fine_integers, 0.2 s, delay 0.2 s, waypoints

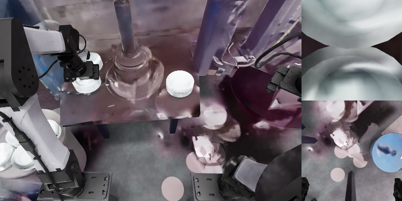R 195 -381 187, 28 -22 -93, -61 -79 0, 94. L 406 281 39, 31 4 -95, 12 -99 0, 88. Camera -82 -9 561, 58 2 -81, 2 -100 -2
19540,-38077,18691,28200,-9625,5203,9379,40556,28085,3879,-30753,-1868,-4960,8762

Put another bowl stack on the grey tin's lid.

19600,-38023,18657,28152,-9725,5124,9396,39556,28070,11879,-30738,-1813,-5170,7936
